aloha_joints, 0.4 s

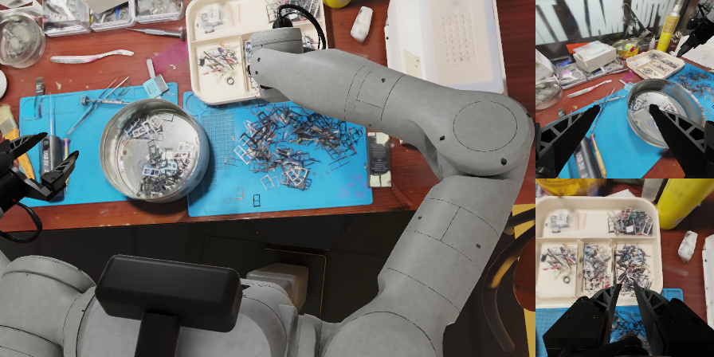R joints -10 -65 -14 -91 138 23 -60, 475 -20 79, 34 6 -94, 19 -98 1, 25. L joints 124 -80 -153 -121 2 30 -83, 252 400 176, 74 -31 -59, -38 -92 1, 82. Camera 135 -145 1019, 11 15 -98, 11 -98 -14
[2.158, -1.399, -2.670, -2.117, 0.041, 0.516, -1.450, 1.00, -0.183, -1.136, -0.246, -1.588, 2.400, 0.399, -1.054, 0.31]

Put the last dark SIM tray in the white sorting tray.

[2.158, -1.399, -2.670, -2.117, 0.041, 0.516, -1.450, 1.00, -0.184, -1.142, -0.248, -1.603, 2.414, 0.384, -1.058, 0.32]
